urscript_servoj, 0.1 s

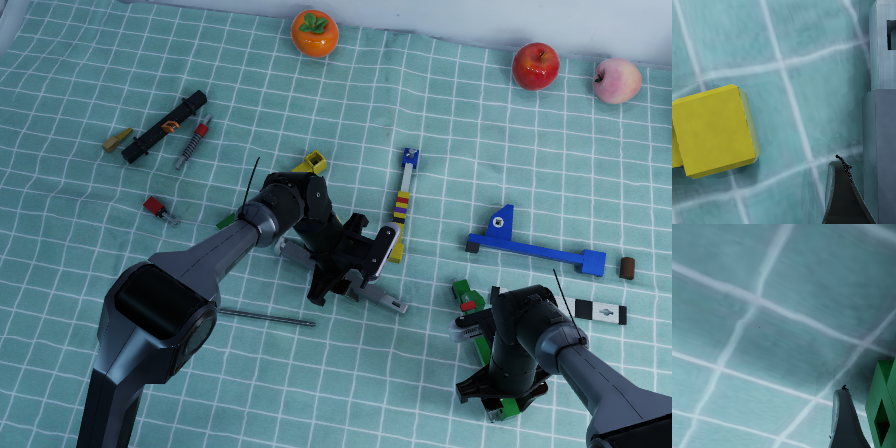R joints 23 105 -54 2 61 -4, 212 -199 24, -29 -13 -95, 42 -91 0, 36. L joints -24 127 -92 -31 60 98, 357 27 20, -13 -42 -90, -95 32 -1, 39. Camera -5 3 1022, 41 6 -91, 15 -99 0
servoj([0.4096, 1.8340, -0.9444, 0.0292, 1.0717, -0.0668]) # right
rq_move(164) # right
servoj([-0.4103, 2.2247, -1.6009, -0.5435, 1.0499, 1.7186]) # left
rq_move(156) # left

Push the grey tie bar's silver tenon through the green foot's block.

rq_move(163) # right
servoj([-0.4135, 2.2236, -1.5878, -0.5541, 1.0333, 1.7382]) # left
rq_move(154) # left
